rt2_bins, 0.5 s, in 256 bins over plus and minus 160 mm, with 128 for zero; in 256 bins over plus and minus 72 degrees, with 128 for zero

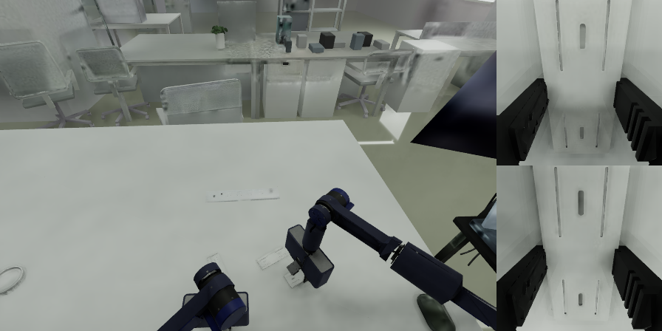R 601 -158 12, 0 1 -100, 88 47 1, 38. L 461 79 12, 0 -1 -100, 3 -100 1, 38. Base. Camera 253 1 742, 76 1 -64, 1 -100 -1

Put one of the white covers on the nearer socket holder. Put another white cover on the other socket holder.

0 125 127 136 128 129 128 177 127 131 138 129 128 127 178 128 128 128
